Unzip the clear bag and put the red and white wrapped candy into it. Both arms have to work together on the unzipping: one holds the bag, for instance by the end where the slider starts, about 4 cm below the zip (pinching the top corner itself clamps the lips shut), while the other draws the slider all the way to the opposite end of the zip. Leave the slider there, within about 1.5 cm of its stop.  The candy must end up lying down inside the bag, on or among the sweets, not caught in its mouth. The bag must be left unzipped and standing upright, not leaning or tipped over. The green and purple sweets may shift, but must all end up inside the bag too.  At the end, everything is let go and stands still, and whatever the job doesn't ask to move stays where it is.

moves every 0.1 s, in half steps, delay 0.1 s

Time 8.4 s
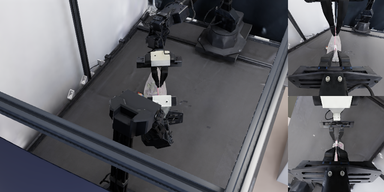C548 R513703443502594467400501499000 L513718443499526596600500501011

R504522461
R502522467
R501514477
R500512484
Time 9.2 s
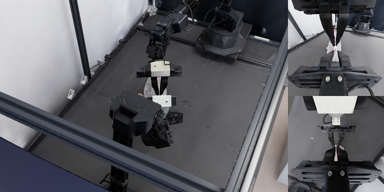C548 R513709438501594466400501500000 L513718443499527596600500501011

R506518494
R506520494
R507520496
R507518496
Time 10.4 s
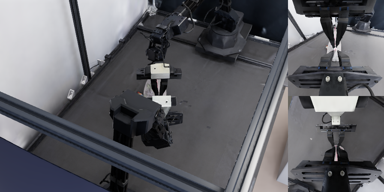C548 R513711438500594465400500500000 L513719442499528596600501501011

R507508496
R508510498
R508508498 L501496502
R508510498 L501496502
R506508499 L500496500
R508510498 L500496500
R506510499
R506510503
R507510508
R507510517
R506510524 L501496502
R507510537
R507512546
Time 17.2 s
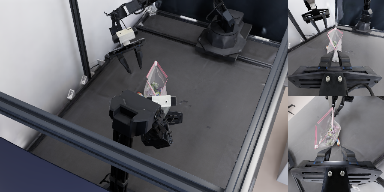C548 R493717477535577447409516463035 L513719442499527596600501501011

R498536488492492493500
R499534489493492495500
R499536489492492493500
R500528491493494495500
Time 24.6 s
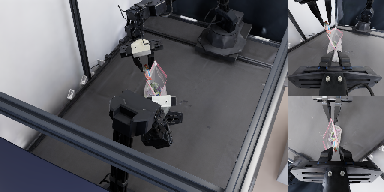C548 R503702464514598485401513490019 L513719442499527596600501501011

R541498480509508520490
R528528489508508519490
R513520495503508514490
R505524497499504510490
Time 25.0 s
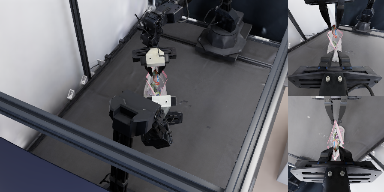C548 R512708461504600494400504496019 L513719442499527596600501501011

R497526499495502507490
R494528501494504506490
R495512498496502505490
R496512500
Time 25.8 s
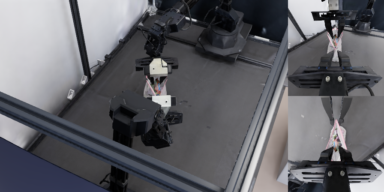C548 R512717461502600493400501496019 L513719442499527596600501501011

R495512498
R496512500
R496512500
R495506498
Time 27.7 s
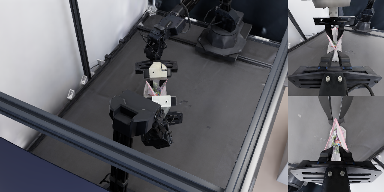C548 R512721461501600492400501497021 L513719442499527596600501501011

R497478499
R498464496
R496444497 L500500500500500500540
R495428496 L497500499500500500540
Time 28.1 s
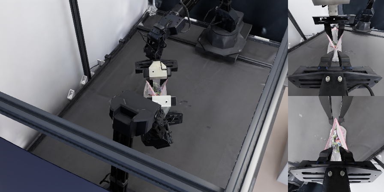C548 R512719462502600493400502497024 L513719442499527596600501501015

R496414500497502504531 L499500498500500500536
R496404505496502505530 L500500500499500498516
R493398517496502505517 L499496489500498500505
R494398526496502505500 L500490479
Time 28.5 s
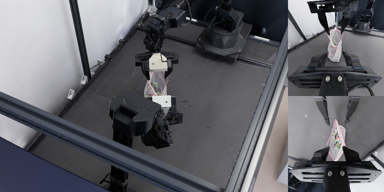C548 R513708462503600494400503496054 L513718442498527596600500502055

R492412527496502505500 L500488475
R492438518496502505500 L505482463
R495460507496500505500 L502480458
R496472502 L504482457
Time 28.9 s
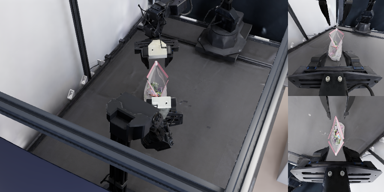C548 R512700466503600494400503497055 L513715438498526596600500503055

R496472500496500505500 L504490470
R496472500496500505500 L503494476
R496472500496500505500 L500494475
R496478500 L502494474
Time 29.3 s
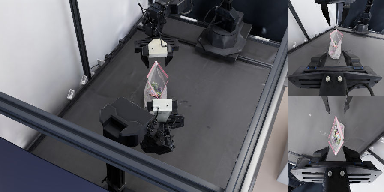C548 R512698466502600493400502497055 L513713434497526597600500503055

R496486502 L503496476
R498494501 L504496478
L502498478
L502498478
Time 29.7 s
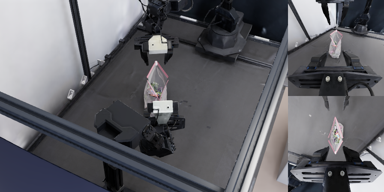C548 R511697466501600492400501497055 L513711431498526597600500503055

L502500483
L502502487
L502506492
L502506492
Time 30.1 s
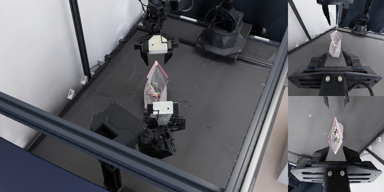C548 R511697466501600492400501497055 L513710430497526597600499503055

L502506492
L501506493
L502506495
L501502497
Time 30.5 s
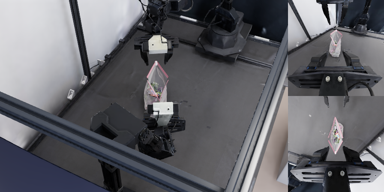C548 R511697466501600492400501497055 L513711429498526596600500502055

hold
hold
hold
hold
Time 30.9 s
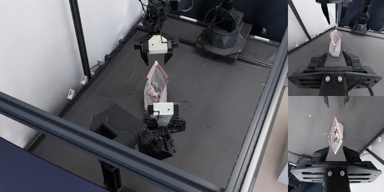C548 R511696466501600492400501497055 L513711429498527596600501502055

hold
hold
hold
hold
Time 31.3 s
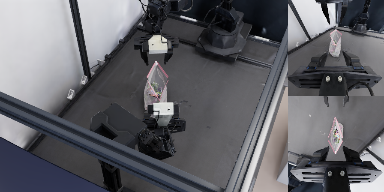C548 R511696466501600492400501497055 L513711429498527596600501502055

hold
hold
hold
hold
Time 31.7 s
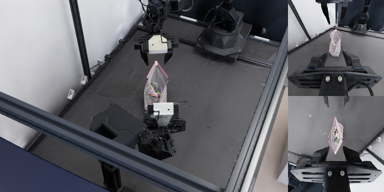C548 R511696466501600492400501497055 L513711429498527596600501502055

hold
hold
hold
hold
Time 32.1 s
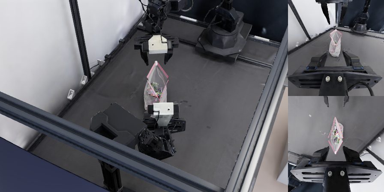C548 R511696466501600492400501497055 L513711429498527596600501502055

done
